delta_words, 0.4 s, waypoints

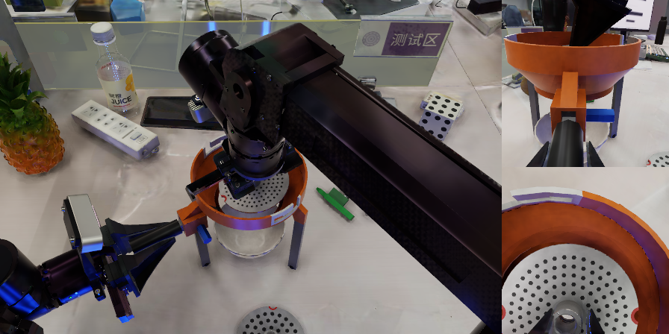R 4 428 349, -2 93 37, 86 -17 47, 20. L -114 477 290, 88 -4 48, 48 1 -88, 20. Camera 604, 0 76 65, 100 0 0

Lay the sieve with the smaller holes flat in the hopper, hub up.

R left 2 down 3 away 1 tipleft 1 close 20 L right 0 tipaway 0 close 20
